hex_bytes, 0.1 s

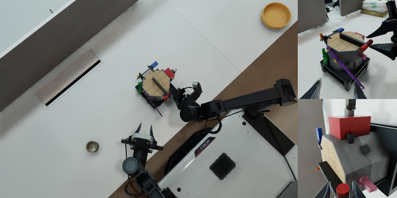R 85 1020 255, -57 51 65, 32 86 -40, 31. L -32 973 94, 18 21 96, 98 2 -19, 42. Camera 1200, -2 98 22, 100 2 0

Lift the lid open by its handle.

800800800800800800A7A800800800800800800838
